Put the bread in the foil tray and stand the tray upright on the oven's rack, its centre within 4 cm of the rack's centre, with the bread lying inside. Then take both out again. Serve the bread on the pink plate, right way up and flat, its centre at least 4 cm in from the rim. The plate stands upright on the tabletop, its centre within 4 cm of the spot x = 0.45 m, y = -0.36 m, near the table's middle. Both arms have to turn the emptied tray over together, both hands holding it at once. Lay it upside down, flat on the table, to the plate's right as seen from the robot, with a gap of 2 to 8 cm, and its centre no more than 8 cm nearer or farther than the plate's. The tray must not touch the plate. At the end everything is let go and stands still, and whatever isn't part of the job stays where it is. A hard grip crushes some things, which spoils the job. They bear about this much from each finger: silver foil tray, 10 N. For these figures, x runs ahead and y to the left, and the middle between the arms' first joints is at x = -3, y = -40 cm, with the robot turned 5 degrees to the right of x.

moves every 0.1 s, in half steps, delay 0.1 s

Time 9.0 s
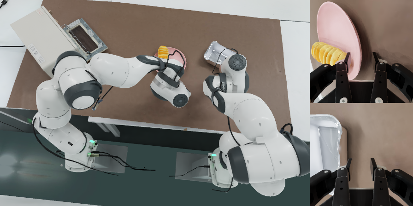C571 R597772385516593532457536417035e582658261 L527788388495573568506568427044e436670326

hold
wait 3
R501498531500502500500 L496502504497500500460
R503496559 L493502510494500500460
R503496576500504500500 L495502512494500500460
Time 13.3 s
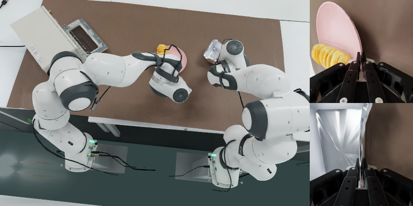C571 R598782407514595529452532418008e596656293 L527782390496575566507566425006e433668324

R512478492505500491500 L494496503
R514486491503502494500 L497504503
R514490491 L500504503
R511492491 L503502503
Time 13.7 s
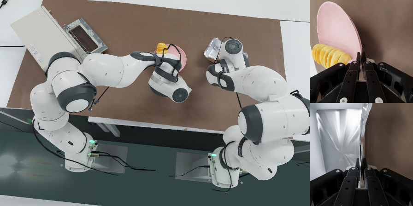C571 R598779407516594530453534419008e593656290 L526780390495574567506567426006e432666322

R507492493 L504500501
R504494493 L504500501
R501496496 L504500501
L504500501
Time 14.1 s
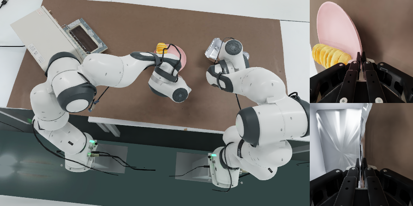C571 R599778406518593531453536419008e591655288 L526780390495574567506567426006e432666322

L504500501
R499504501 L504500501
R499504501 L504500501
R497504503 L504500501
R497504503 L504502501
R497504503 L504502501
R497504503 L503502500
R497504503 L503504500
R497504503 L503504500
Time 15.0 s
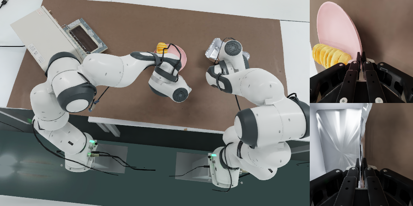C571 R599778405519593531453536419008e590656288 L526780390495574567506567426006e432667323

R497504503
R497504503
R497504503
R497504503
R499502504
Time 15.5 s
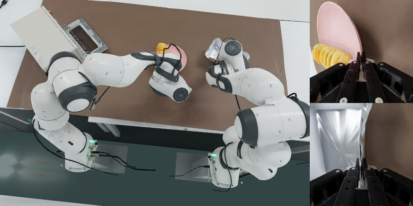C571 R599778405518593531453536419008e590656288 L526780390495575566506566426006e432667323

R499500504
R500498506
R500496506
R502496504
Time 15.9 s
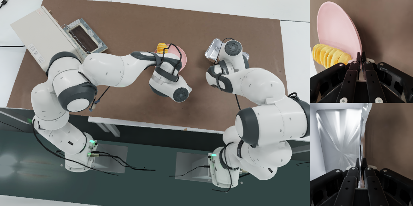C571 R599779405518593531453536419008e591656288 L526780390495575566506567426006e432667323

R502498504
hold
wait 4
R490500502501482499500 L483498495
R479500505500468497500 L468498490
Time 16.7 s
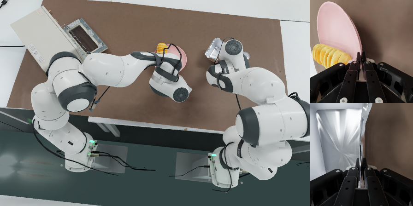C571 R599778406518593531453536419008e591655288 L526780390495575566506567426006e432667323

R469500507500456500500 L453498484
R462502506499452501500 L440496480
R461502505499450504500 L431492480
R459504503499450504500 L427488479
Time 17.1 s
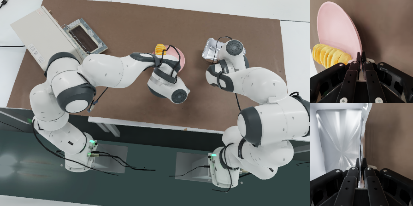C571 R596778407513593533473535411008e593655289 L523781389494575566504567426006e431666322

R459502503500448503500 L426488481
R458502505500448503500 L425490478500496494495
R458500505500450503500 L425492478500496494495
R458500508500450503500 L427492476500496494495
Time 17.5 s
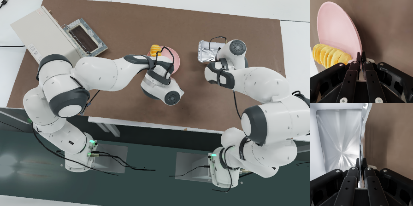C571 R591778408503594534498534406008e596655290 L515781386494574567503567426006e427662317

R458498510500450503500 L427492476500496494495
R458498510500450503500 L427492476500496494495
R458498508499450504500 L425492478500496492495
R458498508497450503500 L425492478500496492495
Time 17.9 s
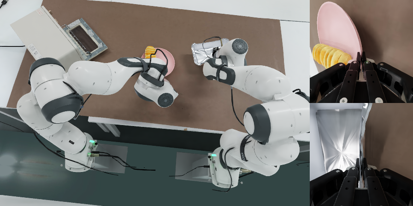C571 R586778409495594533523534409008e597655292 L508780384493575566503567425006e423660311

R456498506497450503500 L425494478501496493495
R456498506497450503500 L425496478500496494495
R456498506496448504500 L434500478500496494495
R456498506496448504500 L441504481500496494495
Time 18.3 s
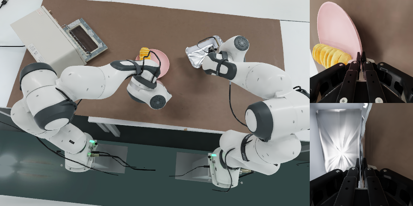C571 R582779410487595530547532418008e599656294 L500781381493575566503567425006e419657306

R455498508496450504500 L454510485501496493495
R455498508496450504500 L463514488500498492495
R454500506496450504500 L471516493500498492495
R454502506496450504500 L477516498501500493495
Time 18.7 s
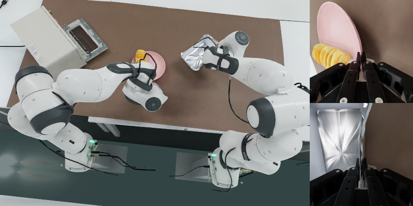C571 R577779411480595523567531433008e601656297 L495782379493575566504566425006e417657303

R456512506494454503500 L482516502503500494495
R462520506496460502500 L487516502503500494495
R469522504496470499500 L489518501501500493495
R480524504496480499500 L492518500501500493495
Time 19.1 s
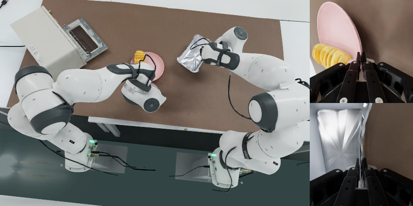C571 R572780412475595517581530449008e603658302 L494784379493575566504566425006e417657303

R487522502496488496500 L493520502
R493520499496492496500 L493520502
R496518499497496494500 L493522502
R494518497 L493522502
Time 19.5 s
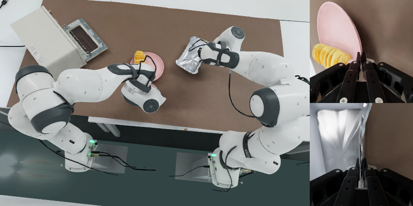C571 R571784412475596514584529454008e605659306 L493785379493574566504567426006e417657304

R494514500 L493520502
R493510502 L494516500
R494504503 L496514502
R494502503 L494512503
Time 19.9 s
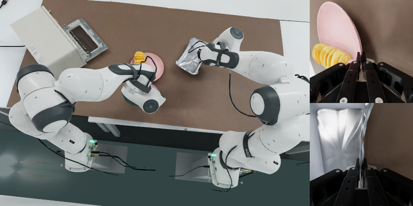C571 R571786411475596512585528455008e606660307 L493786379493575566504567426006e418657304

R494500503 L494512503
R494500503 L494512500
R494500503 L494508500
R496500502 L497504500
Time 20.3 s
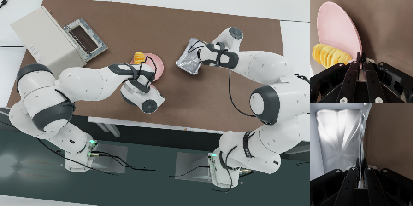C571 R571786412476596513585527454008e605660307 L493787379495575566506567426006e418657305

hold
hold
hold
hold
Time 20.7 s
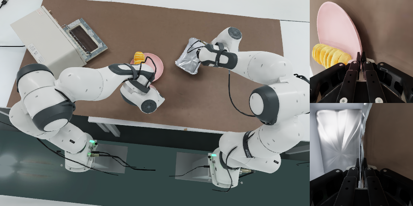C571 R570786412477596513585527454008e605660308 L493787379495575566506567426006e418657305

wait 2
R501500499499500499523 L499500499499500501531
R501500499499500499523 L499500499499500501531
R500500500499500499522 L499500499499500501531
R500500500499500501510 L499500499500500500517
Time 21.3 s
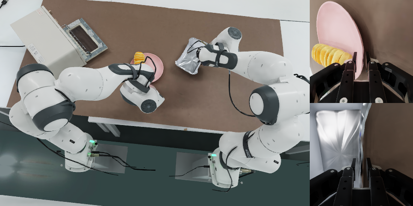C571 R570786412477596513585526454025e605660308 L493788379495575566506566425026e418657305

hold
hold
hold
hold
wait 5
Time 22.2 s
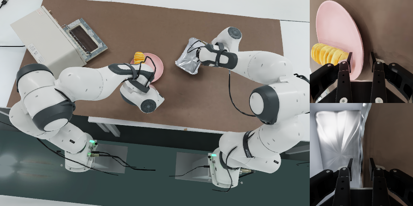C571 R570787412477596513585526454030e605660308 L492788379495575566506566425037e418657305

hold
R505472494 L502472486
R512444492 L503448473
R534420490 L503412470
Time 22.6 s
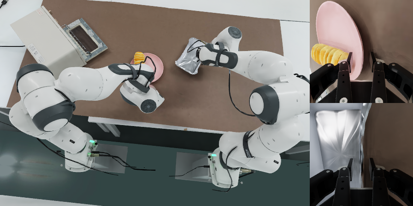C571 R570786412476596512584527453030e605660307 L493787379495575566506566425037e417657304

R553404486 L497382470501496499500
R576410485504498496500 L492396482501488493540
R589422486503498494500 L484420491501478487540
R589440486503498494500 L479452497499472486540
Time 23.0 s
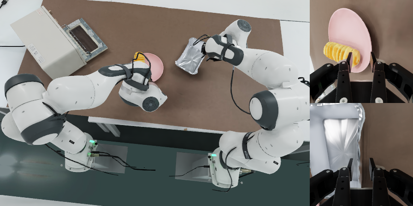C571 R577775413475596512584527453030e604658302 L495774376496576565510565425044e412655294

R589450489 L479480500495468485527
R587454493 L482494502494466483515
R585456493 L486498503493466480500
R585454493 L489496506493464480500
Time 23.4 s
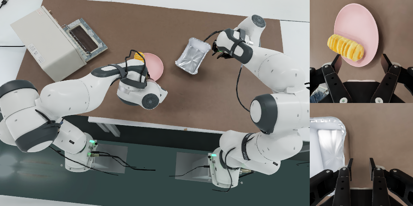C571 R590768413477597512584526453030e604656297 L493770376493577564525563427078e409655290

R582452493 L492494509495464479500
R575454492 L495492509495466482500
R555462490 L496494507497472486500
R529472489 L495496509494468483500
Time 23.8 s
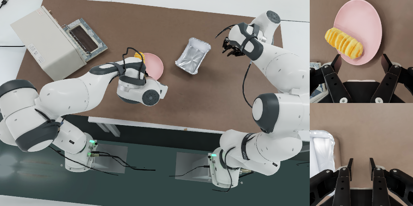C571 R603763414476596512584526453030e605656297 L492769377492578561542559431079e409655290

R511482488 L494498513493460478500
R501486487 L494498516492454473500
R499488486 L492500517492450471500
R499488486 L494502519490448469500
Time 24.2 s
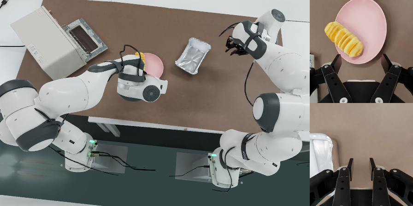C571 R605762414476596512584526453030e606656296 L491769379491581558559552438079e409655290

R499488486 L495504517490448469500
R501490487 L496504516490450469500
R501494487 L499506516489450468500
R502498489 L501508514489450468500
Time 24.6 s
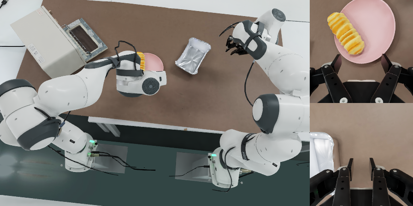C571 R605760414477596512585526454030e605656295 L490768381490584554579539454079e409655291

R502504491 L502508515489450468500
R503504494 L504508517489450468500
R503504500 L504508517489450468500
R502502504 L504510517487450467500
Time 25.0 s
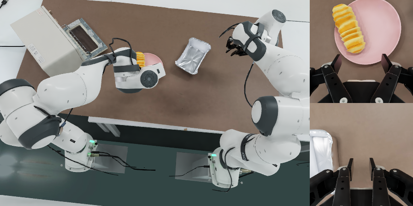C571 R605760412477597512585526454030e604655294 L488768383491587549593525474079e409655291

R500502506 L504510517487450467500
R499500504 L505510518487452467500
R497500506 L505510518489452468500
R497500506 L506510511492464476500
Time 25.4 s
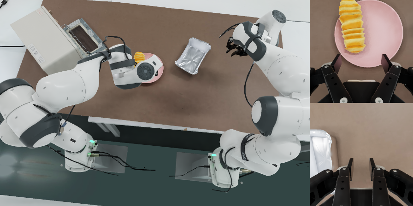C571 R605760412477597512585526454030e604655294 L488768385494590544600508496079e409655292

R499500504 L507512507492478485500
R500500506 L510512501492488490500
R500500506 L508512500493492493500
R500500506 L508512500493494496500
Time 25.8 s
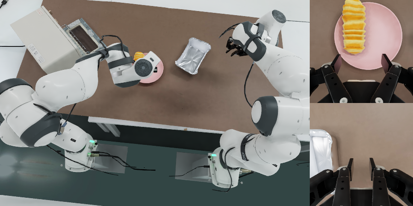C571 R605760412477597512585526454030e604655294 L488768386496590543600502506079e409655292

R500502503 L507512498493494496500
R500502503 L507512501494496497500
L507508501
L506504503
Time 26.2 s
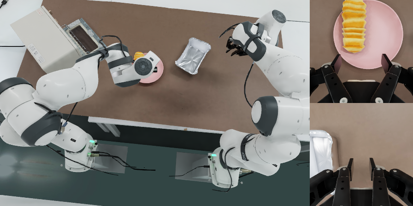C571 R605760412477597512585526454030e604655294 L488769386496591541600500508079e409655293

L504500501
hold
hold
hold
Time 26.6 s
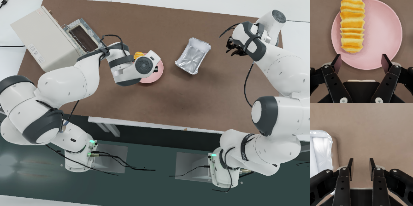C571 R605760412477597512585526454030e604655294 L489770387497592540600500508079e410655295

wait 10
L496498499
L496498499
L484498526
L473496554
L463496580
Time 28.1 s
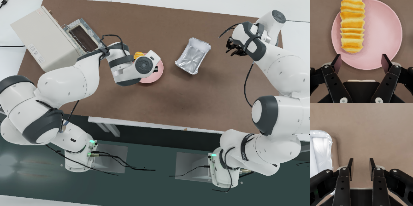C571 R605761413477597512585526454030e604655294 L488770387497592540600500509079e410655295

L471498574
L475506583503506500500
L480518587501508499500
L481524589500508500500
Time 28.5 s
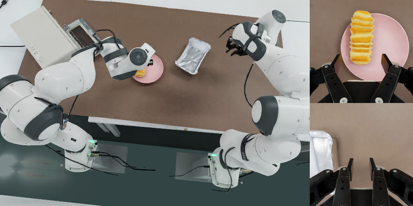C571 R605760413477597513585526454030e604655294 L482768396496592540599500510079e409655297

L489544574501508501500
L500560554501508501500
L510574534501508501500
L515580522
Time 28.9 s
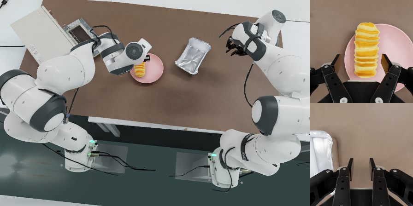C571 R605760413477597513585526454030e604655294 L478772404496592540600501508079e410656302

L514580518
L512580516
L512560516
L511540518
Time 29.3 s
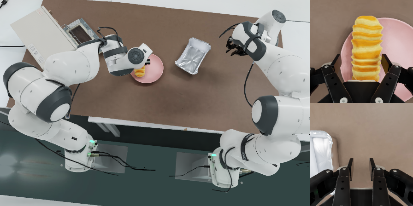C571 R605761413477597512585526454030e604655294 L478782404496591540600502507079e413657309

L511522518
L508512518
L506510517503502497460
L506510517503502497460
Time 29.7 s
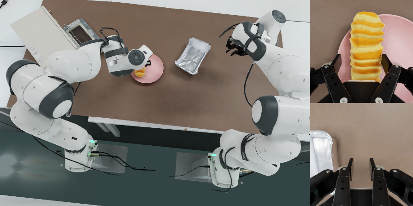C571 R605761413477597512585526454030e604655294 L479784404496592540600501507078e414658312

L505512515501500499460
L501514511500500500477
L502512507499500499492
L503508503
